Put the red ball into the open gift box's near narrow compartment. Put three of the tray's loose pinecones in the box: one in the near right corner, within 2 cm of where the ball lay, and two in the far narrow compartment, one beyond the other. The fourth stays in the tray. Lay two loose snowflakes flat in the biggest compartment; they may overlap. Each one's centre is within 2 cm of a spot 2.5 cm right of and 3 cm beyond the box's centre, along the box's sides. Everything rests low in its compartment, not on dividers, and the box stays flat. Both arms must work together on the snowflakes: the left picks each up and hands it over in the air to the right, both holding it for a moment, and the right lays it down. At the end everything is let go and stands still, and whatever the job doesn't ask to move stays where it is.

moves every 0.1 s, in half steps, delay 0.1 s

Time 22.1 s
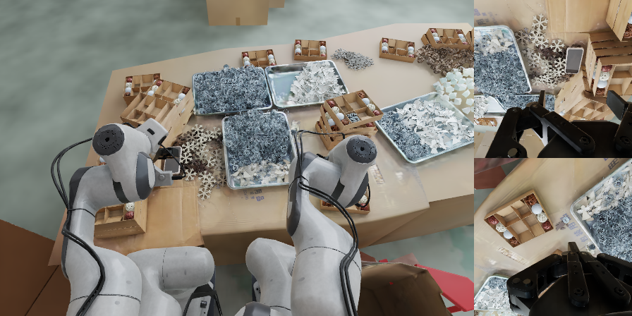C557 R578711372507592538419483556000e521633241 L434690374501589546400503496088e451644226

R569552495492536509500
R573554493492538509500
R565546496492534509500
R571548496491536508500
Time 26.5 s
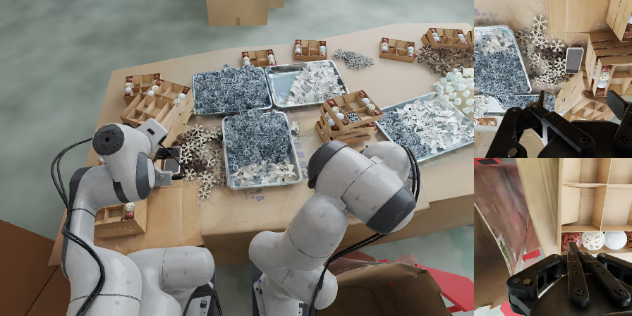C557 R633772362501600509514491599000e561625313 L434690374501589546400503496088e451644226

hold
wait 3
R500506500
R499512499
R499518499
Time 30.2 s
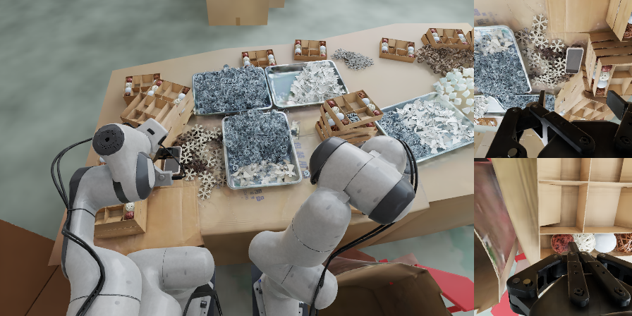C557 R634775371502599511513489599000e564629319 L434690374501589546400503496088e451644226

R497474500
R499474499
R497476497
R495480493
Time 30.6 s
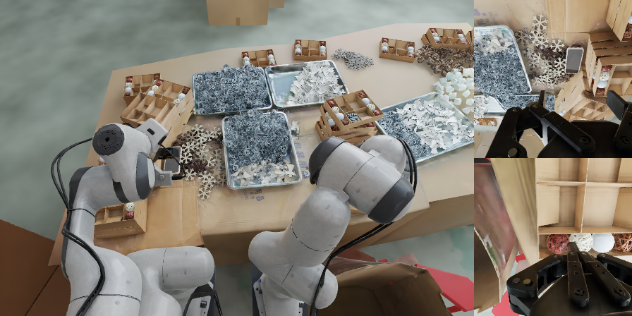C557 R634774371501600510513490599000e564629319 L434690374501589546400503496088e451644226

R495482488
R495484488
R494486486
R492488485
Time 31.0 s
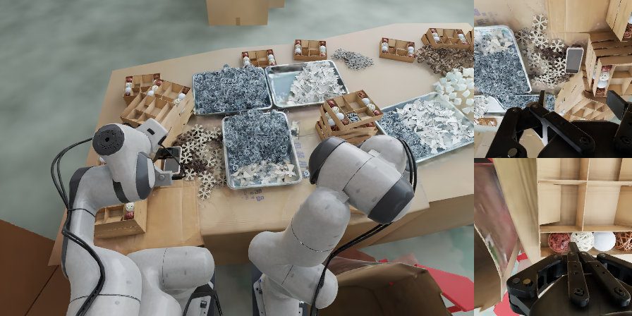C557 R635774370501600509514491599000e564629319 L434690374501589546400503496088e451644226

R491488484
R490490481
R489492479
R490490481
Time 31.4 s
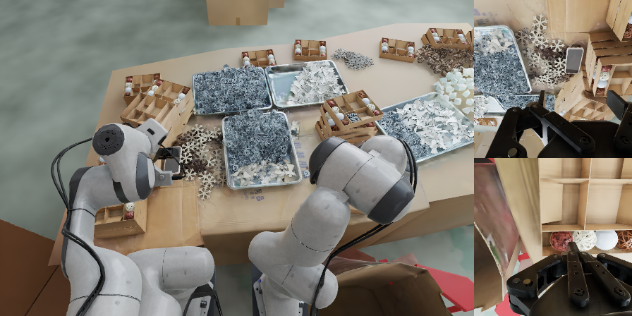C557 R635774370501600509514491599000e564629319 L434690374501589546400503496088e451644226

R491490484
R491488486
R491488489
R491488489
R491486489
R492488491
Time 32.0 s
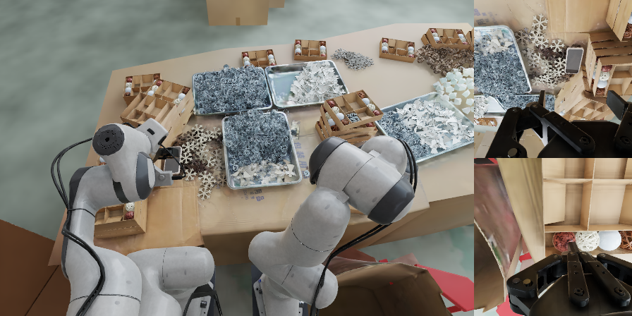C557 R635774368501600508515492599000e564628318 L434690374501589546400503496088e451644226

R494488492
R496492496
R497496497
hold
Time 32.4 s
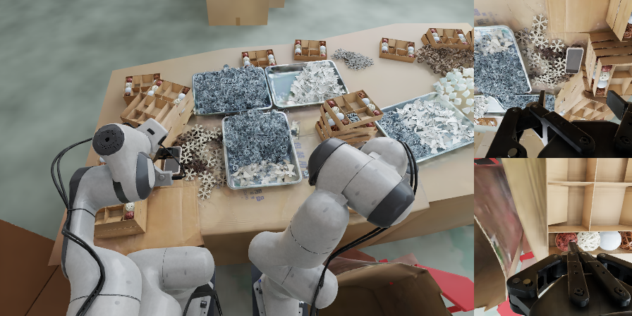C557 R634773367501600509514491599000e562627317 L434690374501589546400503496088e451644226

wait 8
R503502503
R503502503
R503502503
R503502503
R503502503
R503502503
R504504501497500500539
R503506500494500500539
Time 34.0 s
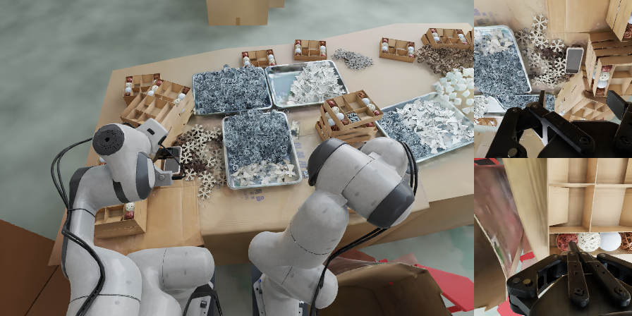C557 R634773367501600508514491599001e562627317 L434690374501589546400503496088e451644226

R503506500492500500536
R500506500490502502527
R500506503492504500518
R499508504494504500509
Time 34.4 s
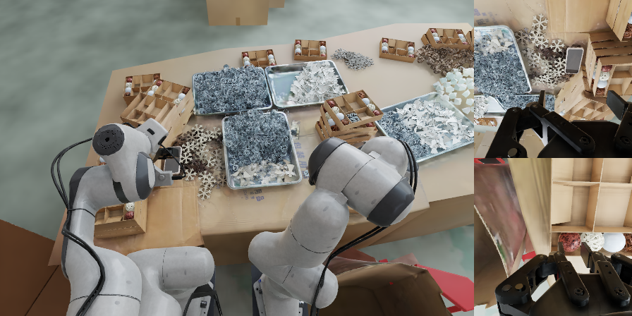C557 R634773366500600505512495599034e563628318 L434690374501589546400503496088e451644226

R499510504496504499500
R497512503
R497514503
R497514503
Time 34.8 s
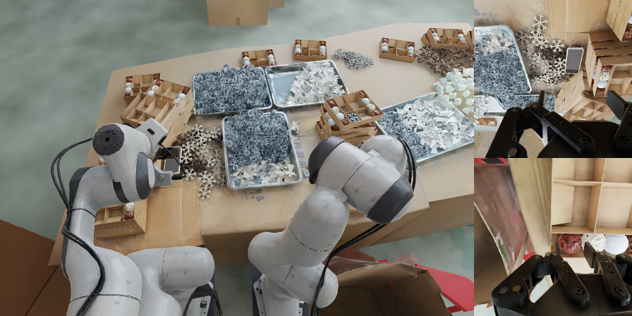C557 R634775366500600503512497599039e563628319 L434690374501589546400503496088e451644226

R499514504
R500514506
R502512507
R502508507
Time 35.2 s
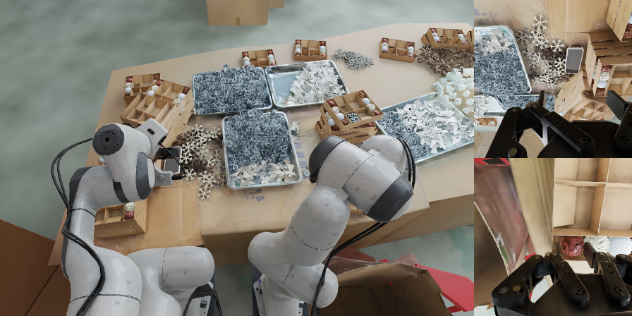C557 R634776366499600502511498599039e564629320 L434690374501589546400503496088e451644226

R500508506
R500508506
R500508506501506499500
R500508506501506499500
R497506506
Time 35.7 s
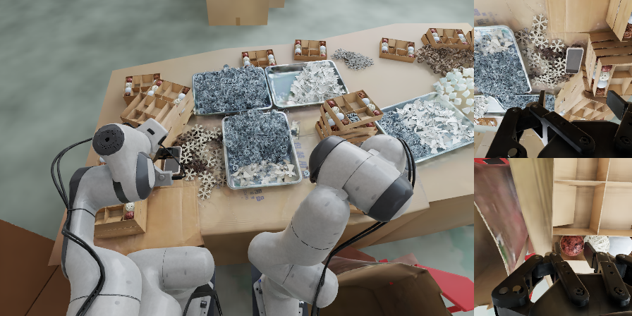C557 R634777366499600502512499599039e564629320 L434690374501589546400503496088e451644226

R499506504
R497504503
hold
hold
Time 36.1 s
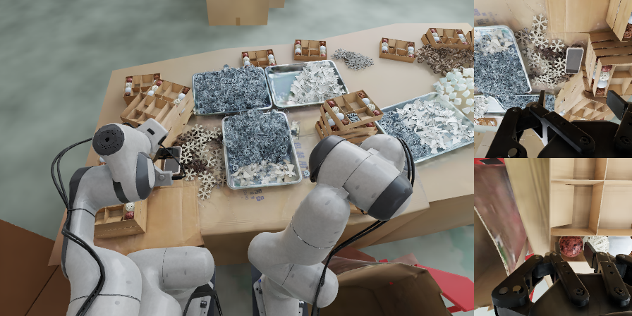C557 R634778367500600502514498599039e564630321 L434690374501589546400503496088e451644226

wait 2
R497502500
R497506500
R497510500
R496512499
